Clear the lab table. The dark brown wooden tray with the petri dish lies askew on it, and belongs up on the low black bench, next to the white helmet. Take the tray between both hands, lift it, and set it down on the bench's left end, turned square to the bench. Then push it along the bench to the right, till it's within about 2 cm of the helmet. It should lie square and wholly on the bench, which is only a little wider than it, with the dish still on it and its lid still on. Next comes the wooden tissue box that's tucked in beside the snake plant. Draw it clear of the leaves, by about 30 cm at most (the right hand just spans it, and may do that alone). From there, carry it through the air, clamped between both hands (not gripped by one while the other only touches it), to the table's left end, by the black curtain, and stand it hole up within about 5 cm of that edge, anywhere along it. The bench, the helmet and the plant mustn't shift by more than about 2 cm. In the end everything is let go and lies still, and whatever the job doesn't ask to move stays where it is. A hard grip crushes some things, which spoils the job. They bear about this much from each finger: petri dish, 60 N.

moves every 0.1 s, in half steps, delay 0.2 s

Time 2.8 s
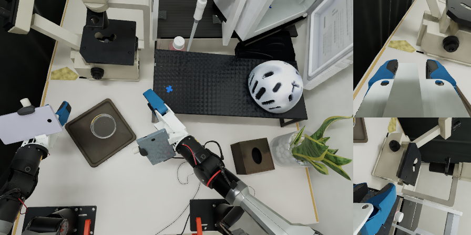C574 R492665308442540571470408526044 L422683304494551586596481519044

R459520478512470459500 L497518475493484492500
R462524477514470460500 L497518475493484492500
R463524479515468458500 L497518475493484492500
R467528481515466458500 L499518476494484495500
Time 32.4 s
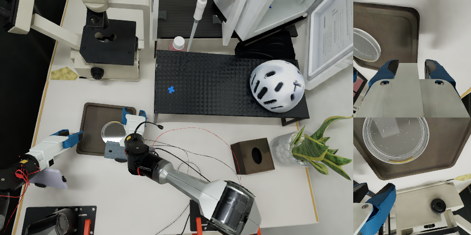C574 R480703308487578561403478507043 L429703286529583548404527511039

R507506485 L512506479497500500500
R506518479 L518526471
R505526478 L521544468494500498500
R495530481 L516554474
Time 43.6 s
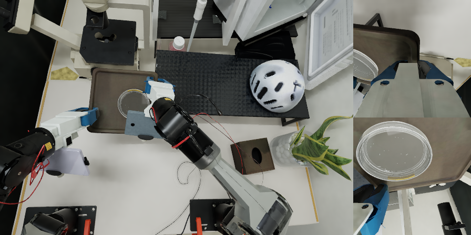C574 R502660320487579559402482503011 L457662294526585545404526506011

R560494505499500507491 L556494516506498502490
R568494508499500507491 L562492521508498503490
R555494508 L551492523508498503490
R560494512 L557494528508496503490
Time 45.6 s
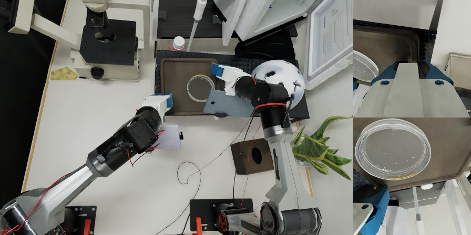C574 R553666341484579559402481500011 L509669313525585546404527503011

R510510510497500508491 L505506532506498505490
R502514504497500508491 L497510526506498505490
R500516500497500508491 L494514523506498505490
R500514500497502508491 L493512522506498505490
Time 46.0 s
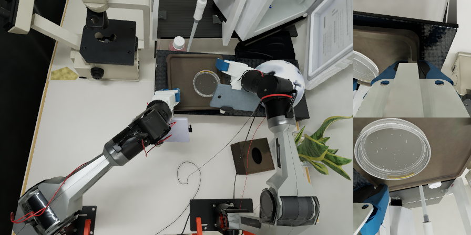C574 R557668345484579559402481499011 L513671316524585546404526502011

R500518497497502508491 L490514523506498505490
R497518495497502508491 L487516520506498505490
R498518496497502508491 L487516520506500505490
R499518494497502508491 L484514520508498503490
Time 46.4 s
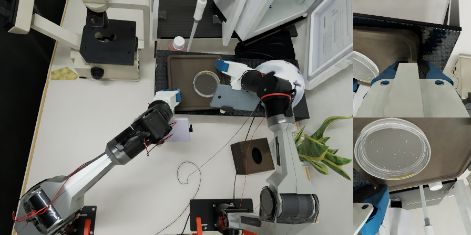C574 R557671346483579559402480499011 L514674316524585546404526502011

R499520494497502508491 L482518519506498505490
R499518492495502506491 L482518519506498505490
R499516492496502505491 L482518519505498507490
R500516490495502503491 L482520519505498507491
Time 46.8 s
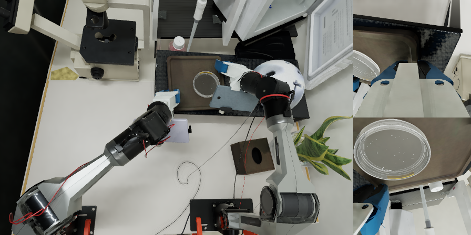C574 R557672346483578560402479499010 L514674316526584547404527503011

R500514490495502503491 L481520518502496507491
R499512492495502503491 L481520518502496507491
R497510490495500503491 L481520518502496507491
R499510489493502505491 L481520518502496507491
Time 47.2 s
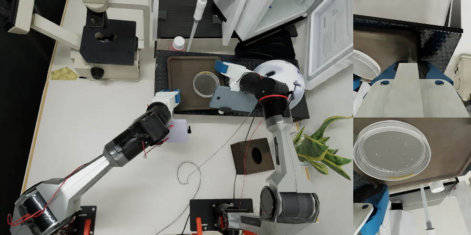C574 R557673346483578560402479499010 L514674317526584548404528504011

R499510489495502503491 L481520518502496507491
R499510489495500503491 L481520518502496507491
R497510490495500503491 L482518516502496507491
R497510490495500503491 L482518513501496508491
R496508489495500503491 L484516510499498507491
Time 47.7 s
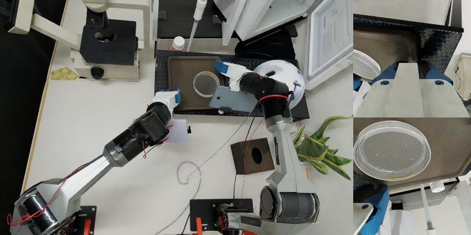C574 R558673346483578560402479500010 L514674317526583549404528504011

R495508491 L484516508498498506491
R495508491 L484516508498498506491
R495508491 L485516506498496506491
R495506491 L485514506
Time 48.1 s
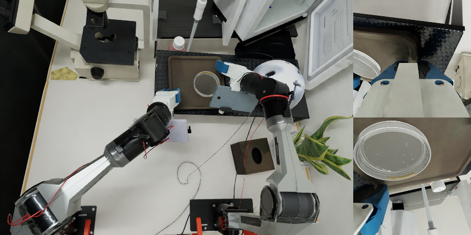C574 R558673346483578560402478501010 L514674317526583549404527504010

R495506493 L486514504
R495504493 L488514503
R495504493 L488514503
R497504495 L488514503
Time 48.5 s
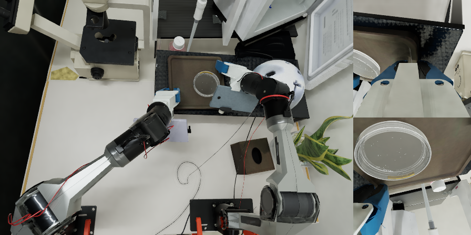C574 R558673346483578560403478501010 L514674318525583550404526505010

R495504496 L488514503
R497504495 L488514503
R497502495 L488514503
R495504496 L488514503
R495502496 L488514503
R495502496 L488514503
R495502496 L488514503
R497502498 L488514503
R495502496 L488514503
R497502498 L488514503
R497502498 L489514501
R497502498 L489514501
R497502498 L489514501
R497502498 L489514501
R497502498 L489514501
L489514501
L490514503
L490514503
L489514501
R501500498 L494508501
R503500500 L497500500
R503500500500498500514 L497502500496498502514
R503500500500500500512 L498502499497500500511
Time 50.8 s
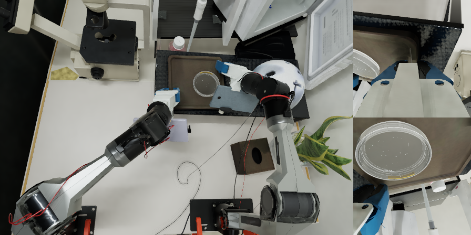C574 R558673346482578560403477501010 L513674318524583550403525504010

R503500502500500500508 L501502498500500500507
R516496515506504499500 L505498491
R516494518506506499500 L507498488
R518494517506506499500 L507500485
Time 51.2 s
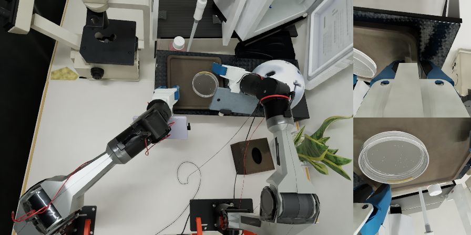C574 R556674344480580557403477499021 L512675320522583551403524503020

R516490515506506499500 L506494487
R514486514506504499500 L503488487
R517474514506504499500 L502476488
R517462514506504499500 L502464488
R527450508507504501504 L506454492498504496500
R536442506511506499500 L508450496502508494500
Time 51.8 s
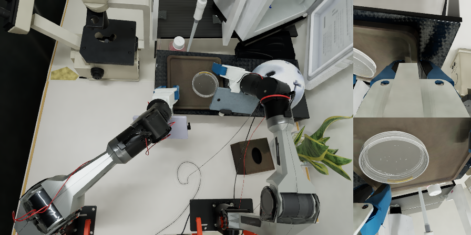C574 R555673344480580556403477498021 L512675320521584549403523502020

R550436491514508501509 L515446504507512491500
R562428480517508501507 L520444511510516487500
R556434458513512506507 L520440513512516484509
R546444442505516509500 L522438515514514483509
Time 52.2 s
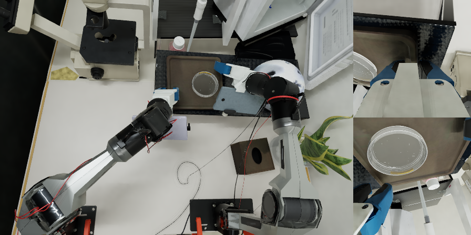C574 R559666341479578559403474499031 L512675319522586546403522505020

R536454439500516513500 L521436512515512484505
R540460434497520513500 L524436512514512483508
R543466430494524513500 L523436510514512483508
R546470427494528513500 L521436512513512480500
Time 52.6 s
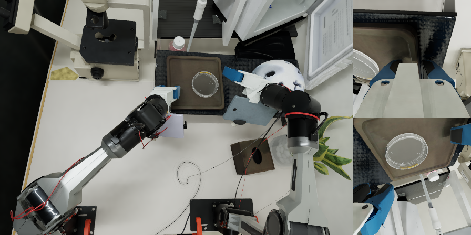C574 R563659330476577559405468504035 L513674320527585546404525511032

R539478452498522509500 L518438509514508483500
R545484454499524507507 L518438512512508482508
R555490450499528507507 L520438513513508480508
R560490443497532508500 L523436513512510479500
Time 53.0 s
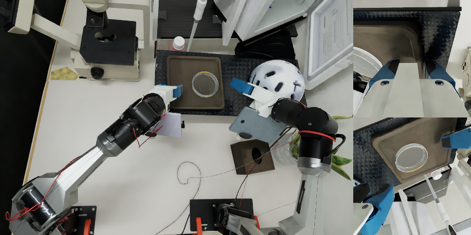C574 R566657319477578558409462516038 L514674321532583545405528514040

R569496442497536508500 L522436515513508477510
R575502445497538508500 L519436515513508477509
R571506452496536505500 L517436514513506477500
R575512455498536503506 L516436515515506478510
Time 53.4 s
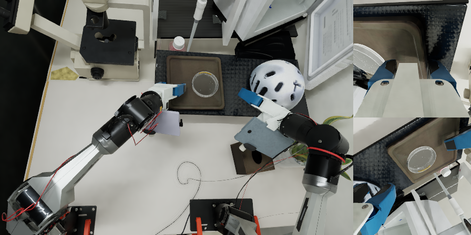C574 R574657308482580557415458532041 L516673323539581545408535518052

R579516455498538503506 L513436516515504478510
R576516459499534502500 L512438514513504480505
R576518459498536503500 L510442513514502483509
R578520457498538503500 L510444513512502484509
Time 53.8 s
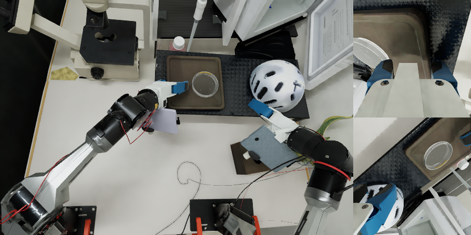C574 R584661300489582556423457547047 L517672324545577545411540520061

R572518460498536503500 L508446512511502486505
R574522459498536503505 L507452508512502489506
R577524454498538503505 L507456508510502490506
R571522459499534502500 L506458505509502492500
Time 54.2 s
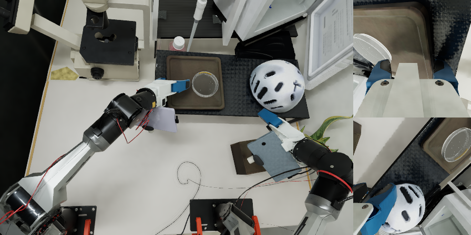C574 R593666292495584555435456561049 L517671326548575546412543521072

R571524456498536503500 L506462505508502493500
R571526452498538503500 L506466505508502493500
R568522457498534503500 L506468505508502493500
R566524453499536504500 L506470505506502492500
